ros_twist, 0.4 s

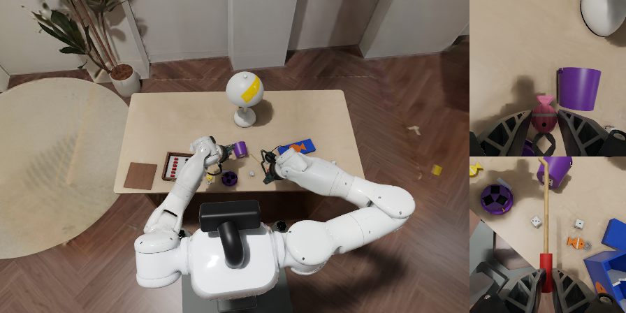R 366 -182 156, 33 15 -93, 62 -78 10, 12. L 495 4 85, 38 -30 -87, 27 -87 42, 25. Camera -133 0 1251, 47 -3 -88, -6 -100 0

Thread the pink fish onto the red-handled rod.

right_twist: {linear: {x: 0.001, y: 0.001, z: 0.001}, angular: {x: 0.00, y: 0.00, z: 0.00}}
right_gripper: {position: 0.000}
left_twist: {linear: {x: 0.017, y: -0.042, z: 0.041}, angular: {x: -0.40, y: 0.51, z: 0.31}}
left_gripper: {position: 0.015}
